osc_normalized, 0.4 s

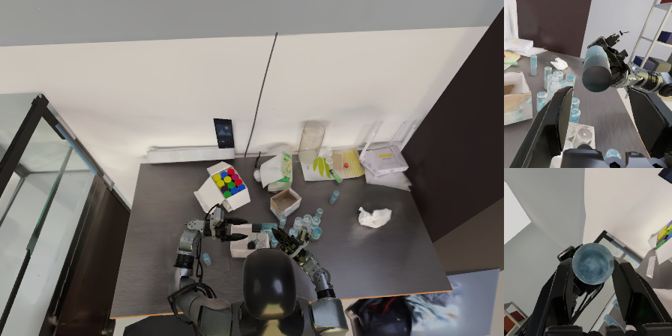R 273 -30 214, 58 68 44, 63 -5 -77, 31. L 275 67 213, -4 -100 1, -98 4 21, 50. Camera -84 49 1092, 57 -1 -82, -3 -100 0

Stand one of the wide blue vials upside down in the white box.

[0.000, 0.000, 0.000, 0.000, 0.000, 0.000, 0.53, 0.012, -0.113, 0.013, -0.002, -0.004, 0.001, -0.22]
